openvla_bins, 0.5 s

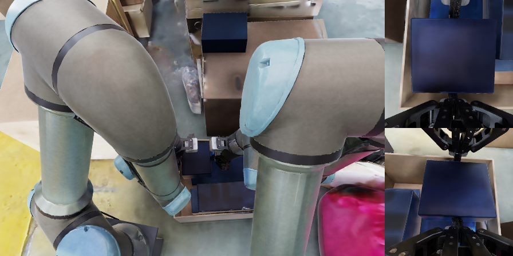R 82 113 931, -38 36 85, -5 -93 37, 2. L -53 122 935, 11 41 90, 4 91 -42, 0. Camera 1058, -9 -41 -91

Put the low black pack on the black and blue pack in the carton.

131 137 147 128 128 128 6 130 137 146 128 128 128 0
